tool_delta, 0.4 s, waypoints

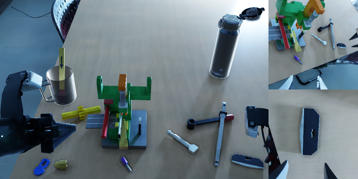R 318 542 404, -25 97 7, 28 0 96, 42. L -127 387 338, 62 50 60, 78 -48 -41, 29. Camera 600, 0 65 76, 100 0 0

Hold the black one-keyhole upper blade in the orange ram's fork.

R500501549501500499501 L500500500500500500501
